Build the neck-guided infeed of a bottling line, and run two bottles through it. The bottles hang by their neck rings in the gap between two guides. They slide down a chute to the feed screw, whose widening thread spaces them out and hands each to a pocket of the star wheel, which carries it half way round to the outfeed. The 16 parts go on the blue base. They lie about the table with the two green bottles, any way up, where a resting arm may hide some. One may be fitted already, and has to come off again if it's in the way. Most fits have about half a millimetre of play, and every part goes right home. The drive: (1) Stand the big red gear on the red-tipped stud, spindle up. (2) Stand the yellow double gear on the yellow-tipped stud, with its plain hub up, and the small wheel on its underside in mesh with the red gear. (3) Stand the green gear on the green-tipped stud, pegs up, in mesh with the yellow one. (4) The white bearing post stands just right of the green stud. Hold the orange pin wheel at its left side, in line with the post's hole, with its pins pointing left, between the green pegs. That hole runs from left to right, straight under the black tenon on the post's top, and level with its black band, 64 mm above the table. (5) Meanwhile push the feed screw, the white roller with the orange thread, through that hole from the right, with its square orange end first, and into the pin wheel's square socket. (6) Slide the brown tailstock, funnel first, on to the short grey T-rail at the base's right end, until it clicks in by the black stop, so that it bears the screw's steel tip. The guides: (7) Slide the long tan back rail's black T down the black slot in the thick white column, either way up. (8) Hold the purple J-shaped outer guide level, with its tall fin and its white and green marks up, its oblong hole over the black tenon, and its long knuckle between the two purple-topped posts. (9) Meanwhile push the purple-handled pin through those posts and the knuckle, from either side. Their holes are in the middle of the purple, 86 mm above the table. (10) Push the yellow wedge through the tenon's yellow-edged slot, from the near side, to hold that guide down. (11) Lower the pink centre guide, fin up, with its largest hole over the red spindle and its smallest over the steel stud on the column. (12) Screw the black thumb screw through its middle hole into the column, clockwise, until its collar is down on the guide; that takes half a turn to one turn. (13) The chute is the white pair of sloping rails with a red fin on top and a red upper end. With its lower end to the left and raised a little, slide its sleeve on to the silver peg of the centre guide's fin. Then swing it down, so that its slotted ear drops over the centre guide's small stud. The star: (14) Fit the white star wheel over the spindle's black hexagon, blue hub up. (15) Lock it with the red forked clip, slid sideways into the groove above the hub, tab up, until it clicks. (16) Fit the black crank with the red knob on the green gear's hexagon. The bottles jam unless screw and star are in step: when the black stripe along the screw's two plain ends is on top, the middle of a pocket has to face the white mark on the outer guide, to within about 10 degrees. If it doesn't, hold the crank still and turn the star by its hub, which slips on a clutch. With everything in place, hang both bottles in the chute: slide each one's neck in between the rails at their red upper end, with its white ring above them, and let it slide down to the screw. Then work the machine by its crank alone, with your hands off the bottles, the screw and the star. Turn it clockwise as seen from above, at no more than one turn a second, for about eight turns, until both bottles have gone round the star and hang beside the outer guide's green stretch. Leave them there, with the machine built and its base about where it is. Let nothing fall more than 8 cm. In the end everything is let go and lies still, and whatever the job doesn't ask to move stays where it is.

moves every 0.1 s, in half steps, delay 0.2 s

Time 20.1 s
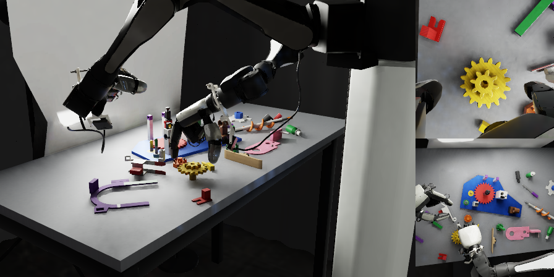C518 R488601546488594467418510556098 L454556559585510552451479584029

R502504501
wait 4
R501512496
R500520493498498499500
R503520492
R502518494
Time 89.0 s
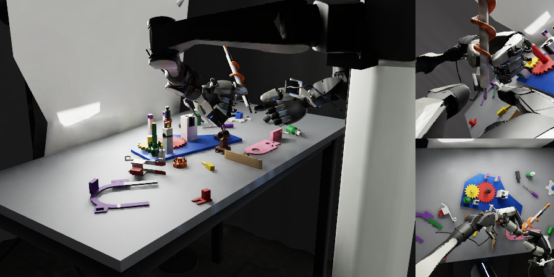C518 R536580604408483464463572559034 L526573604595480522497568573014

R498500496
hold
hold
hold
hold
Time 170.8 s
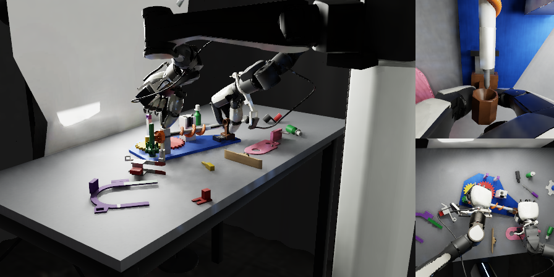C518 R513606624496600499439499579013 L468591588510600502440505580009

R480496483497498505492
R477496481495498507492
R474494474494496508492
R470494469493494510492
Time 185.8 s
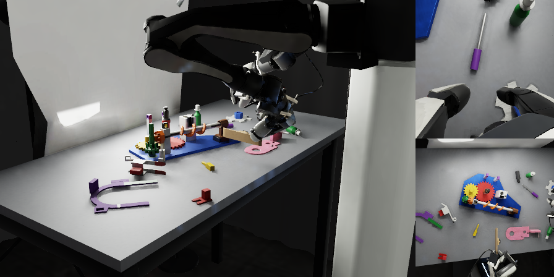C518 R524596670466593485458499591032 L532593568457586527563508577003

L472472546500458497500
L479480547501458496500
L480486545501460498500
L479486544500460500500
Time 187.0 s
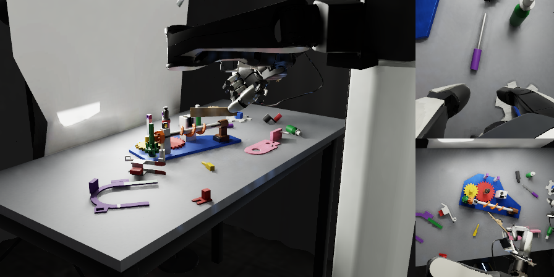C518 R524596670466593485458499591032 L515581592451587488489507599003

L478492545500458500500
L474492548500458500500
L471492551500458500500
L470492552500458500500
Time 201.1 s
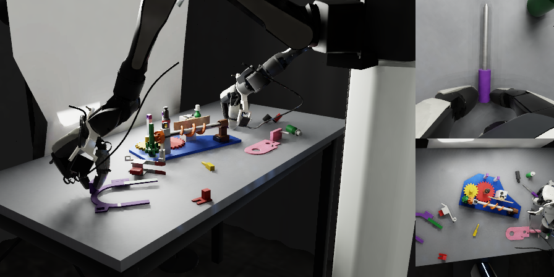C518 R516614661483598496478500598013 L430610519523596516406518529010

R503476500
R502450501500502500492
R490422500500496503492
R476402503503490507492
R445402491501482508492
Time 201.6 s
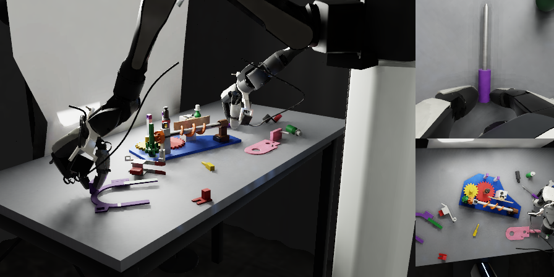C518 R518611660487599494477503597012 L430610519523596516406518529010

R419412477501476508492
R402416465501472508492
R394420452500468507492
R396424453499472509492
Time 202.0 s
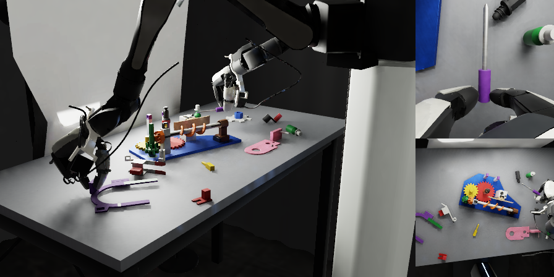C518 R507594656488599493460501592012 L430610519523596516406518529010

R399426456499474509492
R424462466499480504492
R445496474499484504492
R470522484500490503492
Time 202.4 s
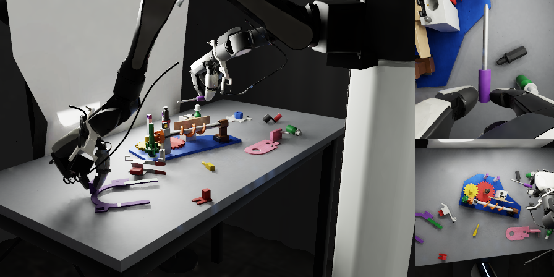C518 R492585649488599490445501584012 L430610519523596516406518529010

R487530494
R496522502
R497514505
R495510504
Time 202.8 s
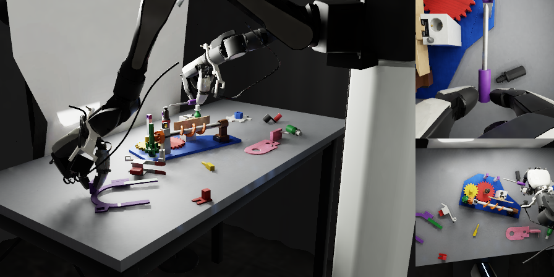C518 R487588646487599488440502580012 L430610519523596516406518529010

R496508502
R496508502
R497508505
R497504505
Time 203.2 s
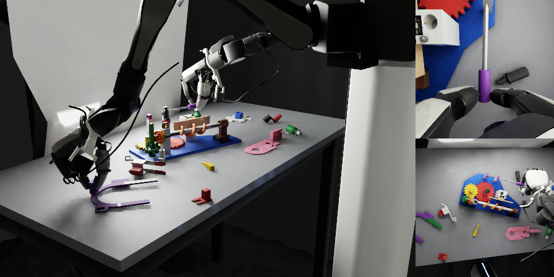C518 R487592645488599489440502580012 L430610519523596516406518529010

R498502503
R495500504
R495500504
R497496505
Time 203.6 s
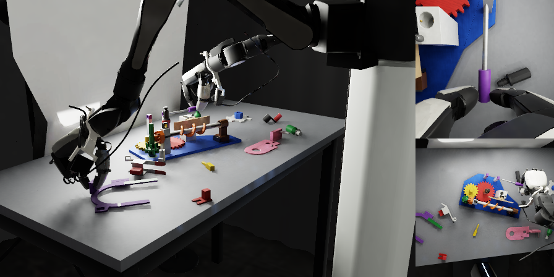C518 R487594645488599489440502580012 L430610519523596516406518529010

R497494505
R497492505
R497492505
R497492505
R498492503
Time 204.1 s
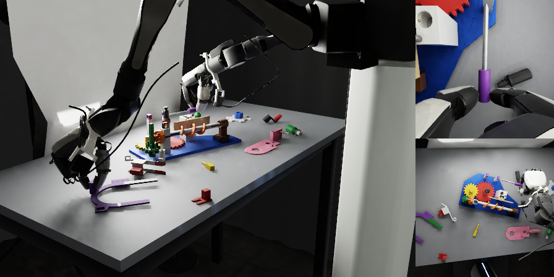C518 R487595646488599489440501580012 L430610519523596516406518529010

R498494503
hold
R494494501
R490490500500500503492
R490492497
R492496497
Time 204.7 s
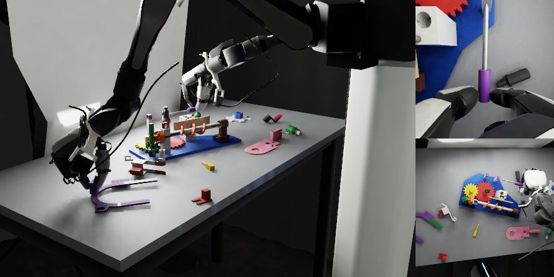C518 R486594646487599489440501580012 L430610519523596516406518529010

R492498497
R494498498
R495498497
hold
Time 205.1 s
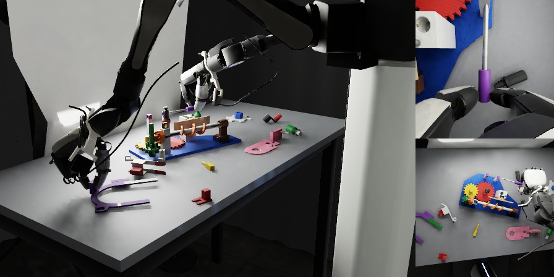C518 R485594646486599490440500580012 L430610519523596516406518529010

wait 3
R501502498
R503508495501500498492
R499506494
R492502494
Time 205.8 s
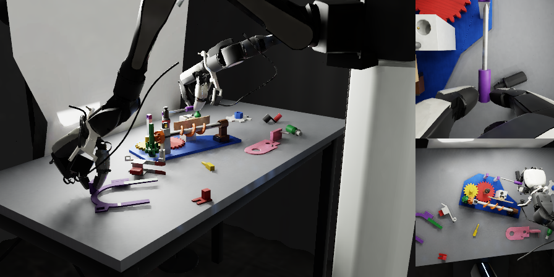C518 R485593645486598490440500580012 L430610519523596516406518529010

R486500488
R486502488
R488500489
R491500491
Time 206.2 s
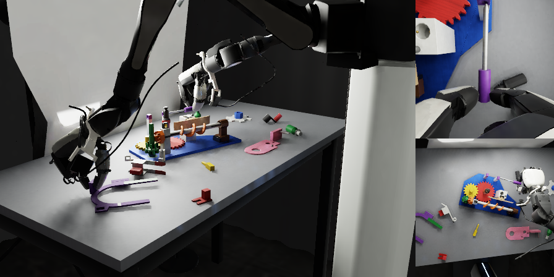C518 R483594644487599490440500580012 L430610519523596516406518529010

R495500494
R495500494
R495500494
R496500492
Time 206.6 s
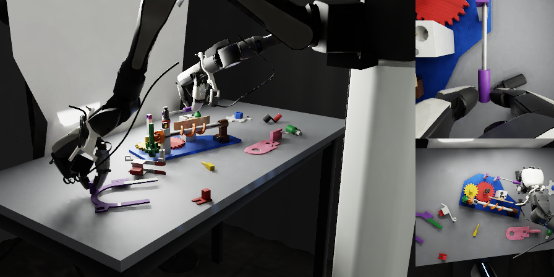C518 R483594645488599491441500581012 L430610519523596516406518529010

R497500493
R496500495
R498500496
R498500496
R498500496
hold
R500500500
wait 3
R504500505
R506500509
R504500508
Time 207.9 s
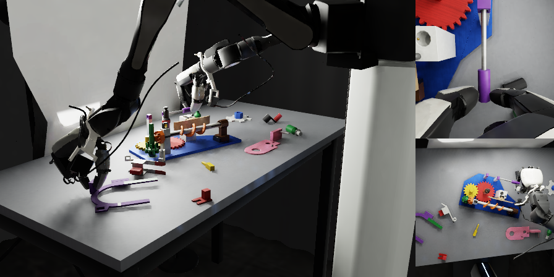C518 R482594643487599490440500580012 L430610519523596516406518529010

R504500508 L502478501
R504500505 L503456502
R503500502 L501426508507496505495
L498410513512492514495
L502398528521490519495
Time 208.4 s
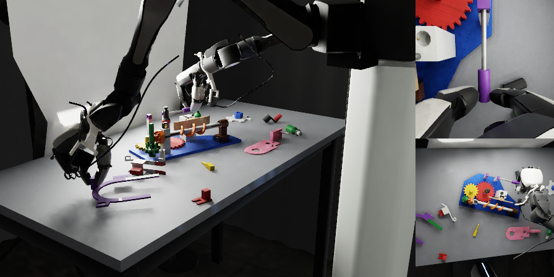C518 R482594644487599490440500580012 L431605519523596515406518529010

L509394543527488521495
L519408567533486516495
L525424586538486512495
L527454590534488504495
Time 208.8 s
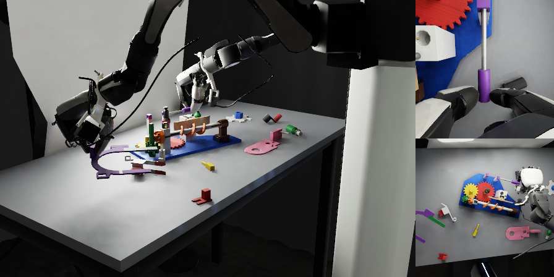C518 R482594644487599490440500580012 L431586525509596528403502525010

L529476584524492500495
L527484580520494497495
L521490557514496498495
L518492557510496497495
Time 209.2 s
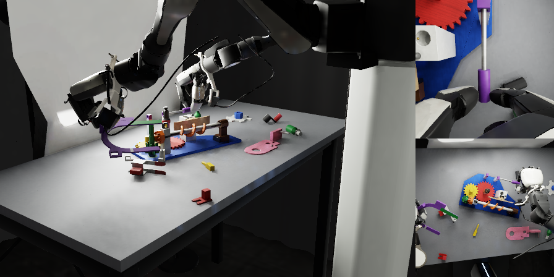C518 R482594644487599490440500580012 L434577540502589545402493518010

L517494566507494497495
L518490582511494495495
L523494585506496492495
L522494584501496491495
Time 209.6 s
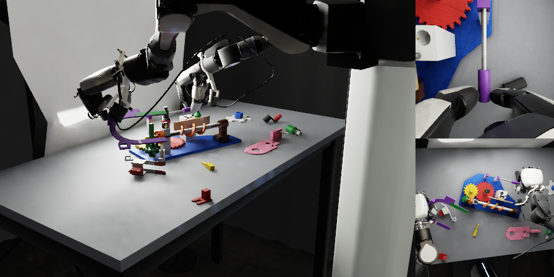C518 R482594644487599490440500580012 L437576551501587549401493514010

L522494584500496493495
L516496558
L518496557499498494495
L517496563493496493495
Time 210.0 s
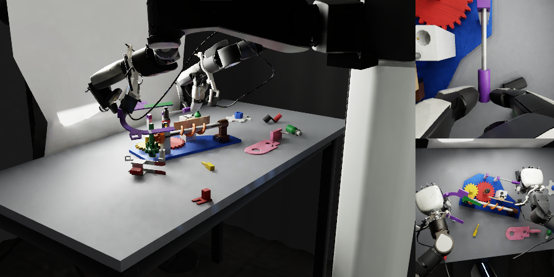C518 R482594644487599490440500580012 L442575567504587549401498513010

L519492580491496491495
L521494561497500493495
L519494560495498494495
L515496562487496494495
